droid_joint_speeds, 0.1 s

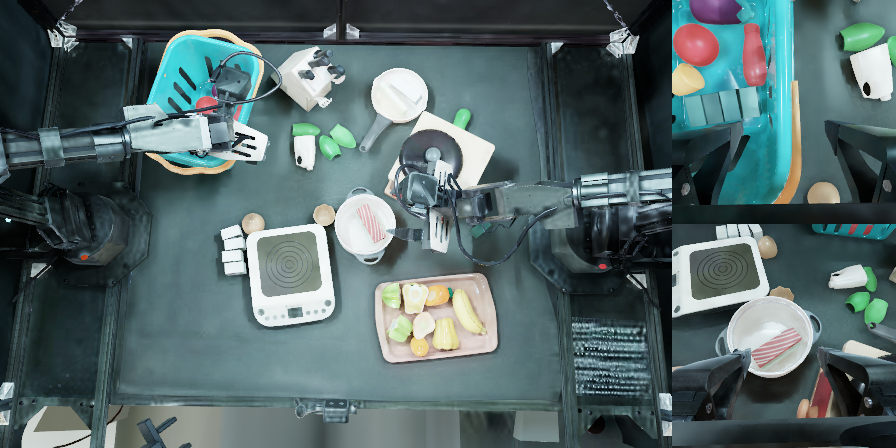R joints -5 -15 53 -27 5 28, 30 -97 110, 10 73 -68, 99 -11 3, 63. L joints 19 -9 35 20 55 -67, 153 191 109, 32 -7 -94, -26 -97 -2, 63. Camera -198 -1 1051, 21 1 -98, 2 -100 0

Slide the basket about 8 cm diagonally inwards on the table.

[0.00, 0.00, 0.00, 0.00, 0.00, 0.00, 0.00, 0.00, 0.01, -0.03, 0.00, 0.01, 0.01, 0.00]
